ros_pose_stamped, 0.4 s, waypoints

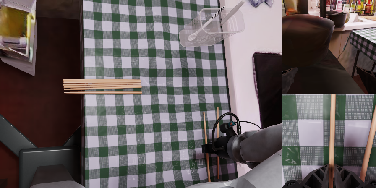R 94 -497 13, 0 0 -100, -1 -100 0, 5. L 244 398 178, 88 -37 -30, -38 -92 3, 83. Camera 150 14 857, 14 -32 -94, -6 -95 31
right_pose: {position: {x: 0.0945, y: -0.4972, z: 0.0134}, orientation: {x: -1.000, y: 0.004, z: 0.001, w: 0.000}}
right_gripper: {position: 0.0047}
left_pose: {position: {x: 0.2443, y: 0.3976, z: 0.1782}, orientation: {x: 0.794, y: -0.147, z: 0.576, w: 0.127}}
left_gripper: {position: 0.0826}

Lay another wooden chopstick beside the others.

right_pose: {position: {x: 0.0945, y: -0.4970, z: 0.0307}, orientation: {x: -1.000, y: 0.003, z: 0.001, w: -0.002}}
right_gripper: {position: 0.0000}
